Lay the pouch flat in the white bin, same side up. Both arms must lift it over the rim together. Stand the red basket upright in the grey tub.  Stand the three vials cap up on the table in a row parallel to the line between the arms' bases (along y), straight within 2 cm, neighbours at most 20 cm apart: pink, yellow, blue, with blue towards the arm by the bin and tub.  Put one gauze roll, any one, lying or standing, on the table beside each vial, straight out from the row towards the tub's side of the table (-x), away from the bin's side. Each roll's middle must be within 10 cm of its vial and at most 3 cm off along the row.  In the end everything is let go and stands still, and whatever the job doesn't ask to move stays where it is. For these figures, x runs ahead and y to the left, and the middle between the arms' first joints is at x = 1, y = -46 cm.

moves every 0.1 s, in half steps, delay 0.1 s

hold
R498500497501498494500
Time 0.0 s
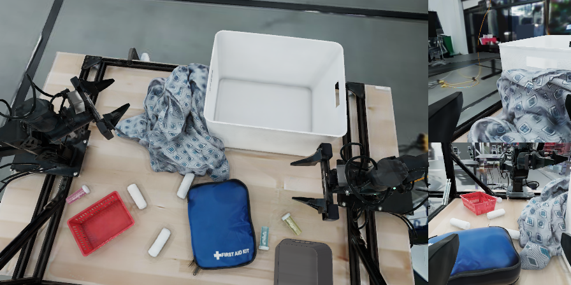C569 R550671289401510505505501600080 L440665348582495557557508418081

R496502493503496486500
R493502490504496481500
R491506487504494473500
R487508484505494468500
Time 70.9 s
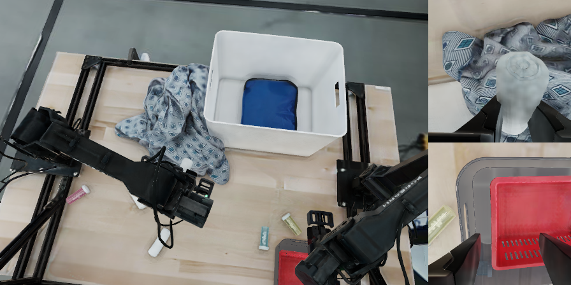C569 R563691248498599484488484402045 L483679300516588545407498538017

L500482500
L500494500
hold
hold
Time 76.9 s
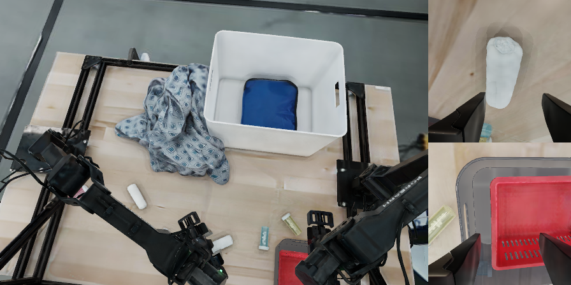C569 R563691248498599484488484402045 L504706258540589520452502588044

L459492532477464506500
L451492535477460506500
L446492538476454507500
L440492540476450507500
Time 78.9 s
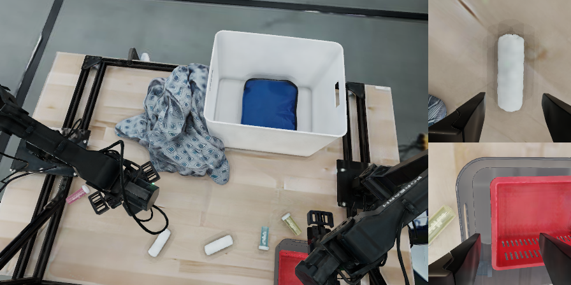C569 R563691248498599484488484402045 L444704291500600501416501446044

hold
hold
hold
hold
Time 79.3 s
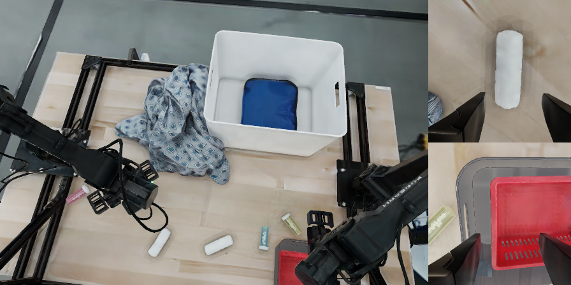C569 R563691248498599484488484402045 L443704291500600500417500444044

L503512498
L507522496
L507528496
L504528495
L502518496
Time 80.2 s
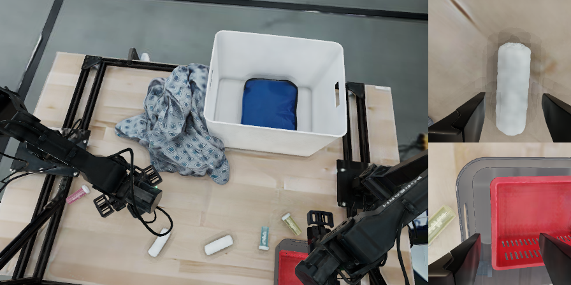C569 R563691248498599484488484402045 L445711290501600500417501445044

L498518501
L498518501
L500514500
L500512500
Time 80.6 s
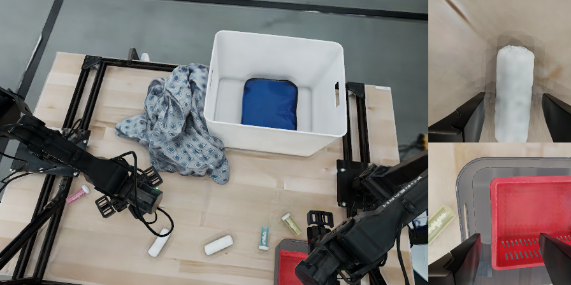C569 R563691248498599484488484402045 L445714290501600500417501445044

L500508500500500500495
L498504501501500502495
hold
hold
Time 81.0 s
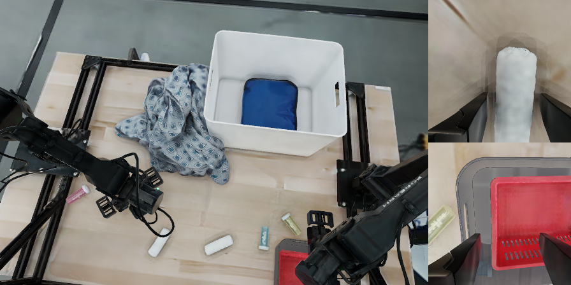C569 R563691248498599484488484402045 L444716290500600501417500444040

hold
hold
L499498498500500500469
L500496500500500500469
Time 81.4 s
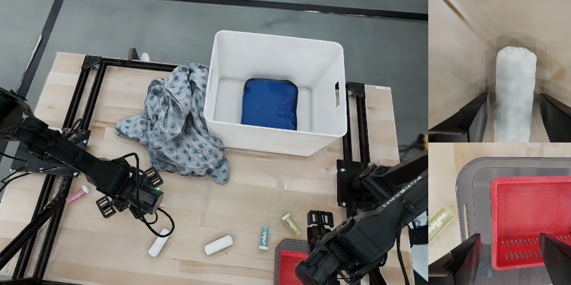C569 R563691248498599484488484402045 L444716290500600501417500444034

L500486500500500500482
L502474499499500498493
L500470500499500498493
L500470500500500500493
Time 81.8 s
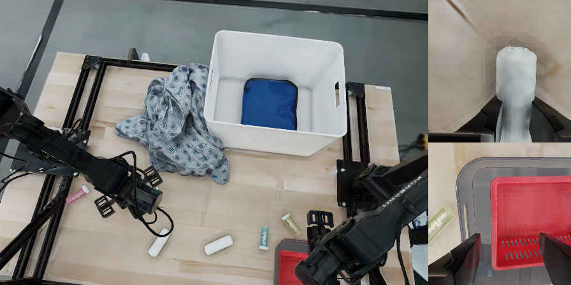C569 R563691248498599484488484402045 L444712290500600501417500444017

L500482500
L500492500
hold
hold
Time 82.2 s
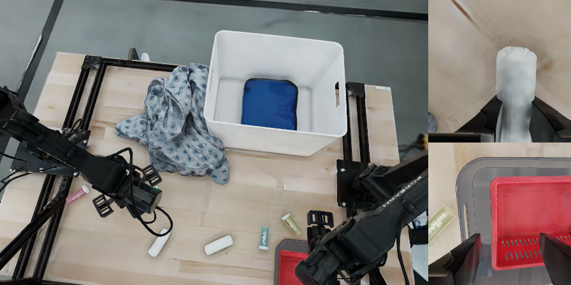C569 R563691248498599484488484402045 L444710290500600501417500444017

L497500485
L490500449
L474502407
L459502388497500499490
L453502397
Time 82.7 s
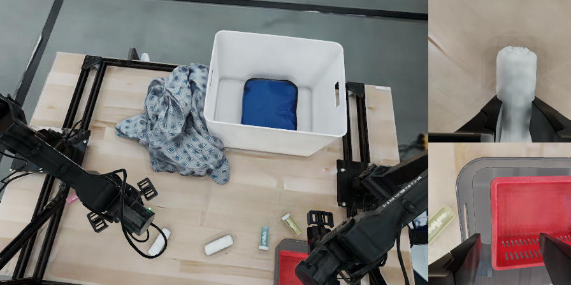C569 R563691248498599484488484402045 L441710277501600501417501445017

L463502431
L483502468
L496500493
hold
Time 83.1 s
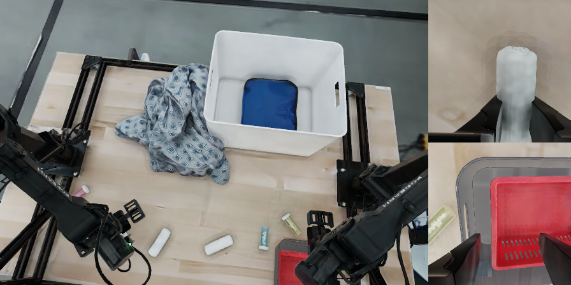C569 R563691248498599484488484402045 L435710266501600501417501444017

hold
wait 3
R499500498500500500530 L503510501
R500500500500500500530 L502520499
R500500500500500500519 L498518501
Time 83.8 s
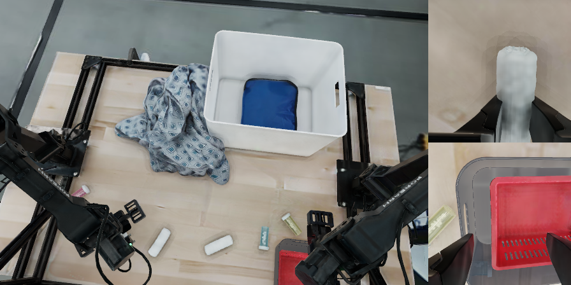C569 R563691248498599484488484402064 L436711266501600501417501444017

R500500500500500500506 L498516501
L498516501
L498516501
L498512501
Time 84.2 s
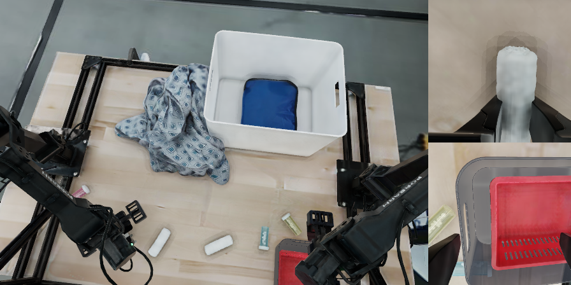C569 R563691248498599484488484402078 L436714266501600501417501444017

L500506500501500502504
hold
hold
L498502501500500500490
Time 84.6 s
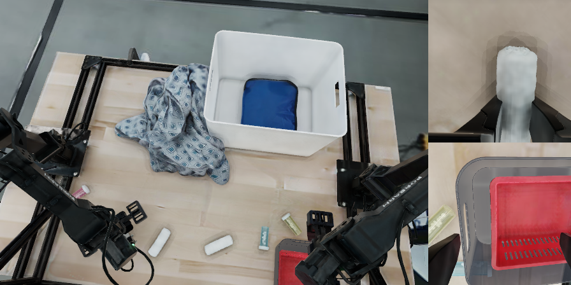C569 R563691248498599484488484402078 L436715266501600501417501444017

hold
L498502501500500500529
L500500500500500500529
L500500500500500500521
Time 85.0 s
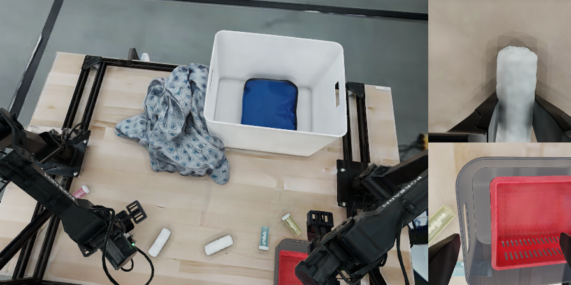C569 R563691248498599484488484402078 L435716266501600501417501444032

hold
hold
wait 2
L498494501
L500488500
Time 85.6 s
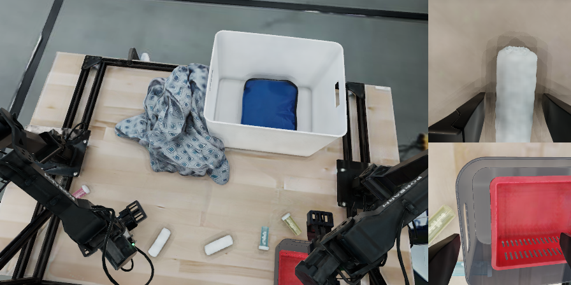C569 R563691248498599484488484402078 L435716266501600501417501444044

L500484500
L502488499
L500490500
L500490500
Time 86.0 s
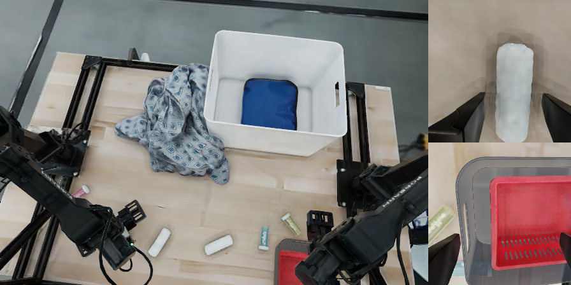C569 R563691248498599484488484402078 L435713266501600501417501444044

L500490500
L502488499
L502488499
L502490499
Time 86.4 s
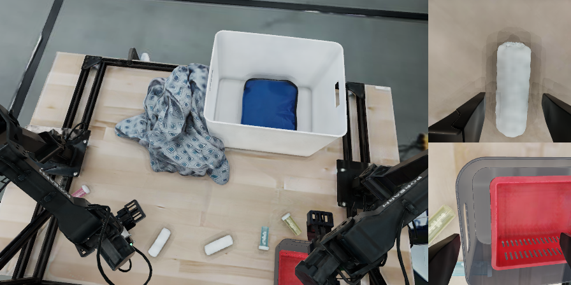C569 R563691248498599484488484402078 L435711266501600501417501444044

L500492500
L500492500
L500490500
L502490499
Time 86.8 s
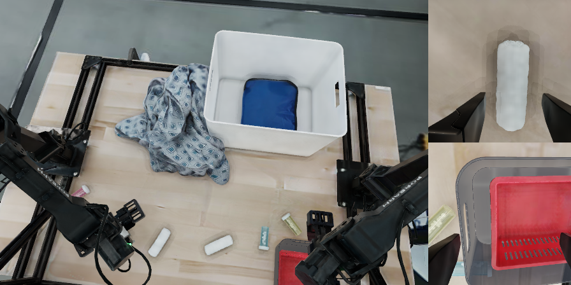C569 R563691248498599484488484402078 L435710266501600501417501444044

L502490499
L502490499
L500494500
hold
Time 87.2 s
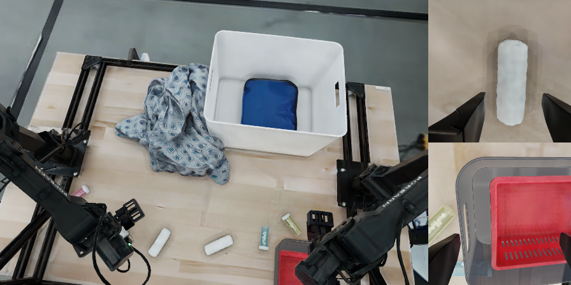C569 R563691248498599484488484402078 L435708266501600501417501444044

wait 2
R492498503502500499500
R473496506506502494500
R447494514509502489500
R427494524512502485500
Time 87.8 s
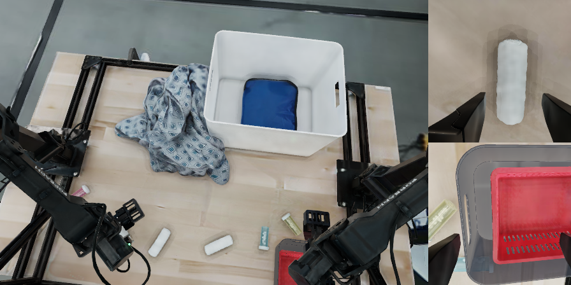C569 R559690249501599486487487402078 L435708266501600501417501444044

R420498534514504481500
R418504543513504479500
R427508546510504479500
R442508539505502482500
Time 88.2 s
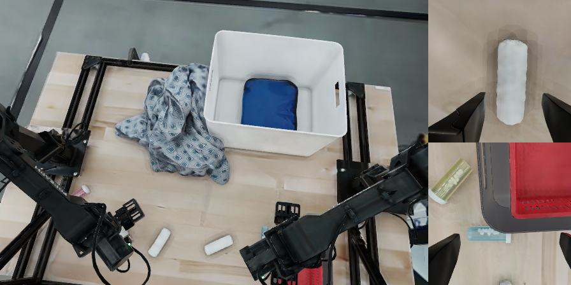C569 R543691256513599494483496401078 L435708266501600501417501444044

R466508525502500489500
R486504512
hold
hold
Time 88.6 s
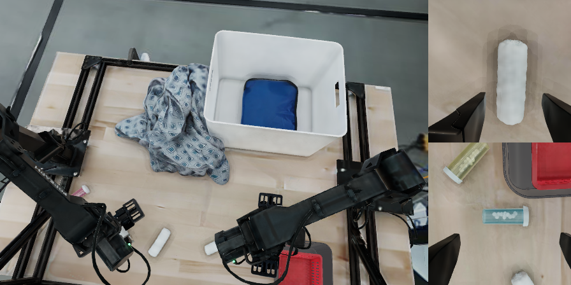C569 R537692260520598496483500402078 L435708266501600501417501444044

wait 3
R502512499
R502524499
R502528499
R503528501
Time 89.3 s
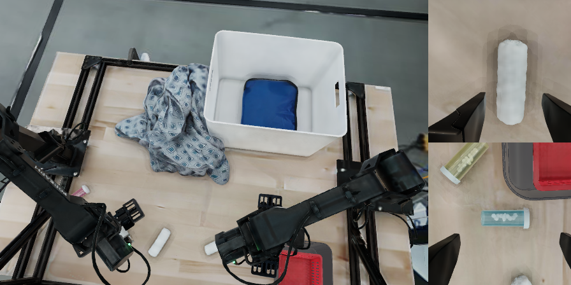C569 R537695260520598496483500401078 L435708266501600501417501444044

R503528501500502500500
R503528501
R502528499
R503528501
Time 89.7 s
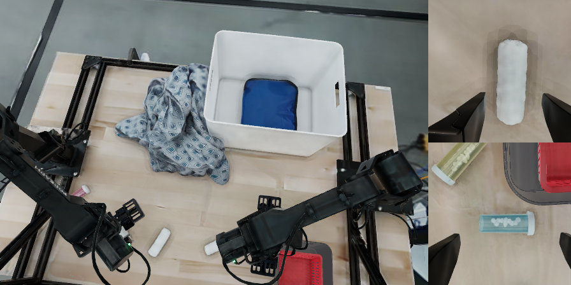C569 R538700260520598496482500402078 L435708266501600501417501444044

R503528501
R503528501
R503530501500502500500
R503530501
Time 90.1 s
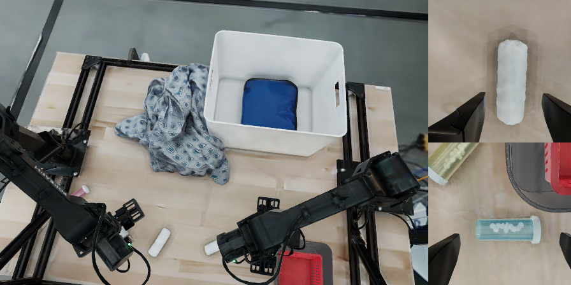C569 R539706260520598496482500402078 L435708266501600501417501444044

R500518500
R502514499
R502518499
R502518499
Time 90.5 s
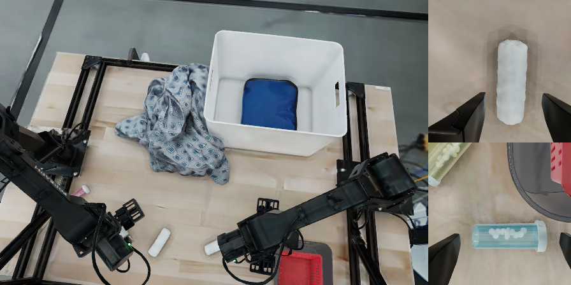C569 R539710260520598496482500402078 L435708266501600501417501444044

R500516500
R500516500
R503516501
R503512501
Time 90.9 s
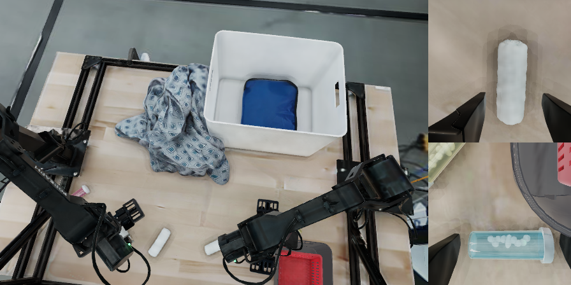C569 R540713260520598496482500402078 L435708266501600501417501444044

R502510499
R503506501500502500494
R500502500500502500494
hold
